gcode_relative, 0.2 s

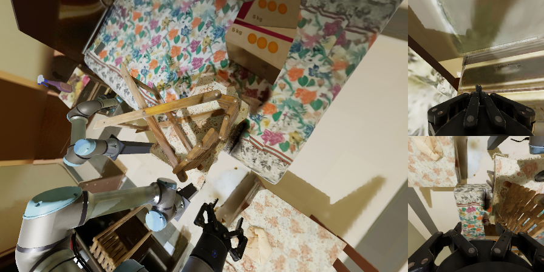R 372 -584 1004, 47 2 -88, 2 100 3, 87. L 232 1212 223, 20 71 -67, -96 27 0, 0. Camera 555 -513 1458, -6 28 -96, 54 -80 -27

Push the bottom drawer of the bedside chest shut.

T1 G91 G1 X0.0 Y0.0 Z0.0 A0.0 B0.0 C0.0 S87.4
T2 G91 G1 X0.1 Y4.6 Z-7.5 A-1.1 B0.3 C-0.1 S0.0
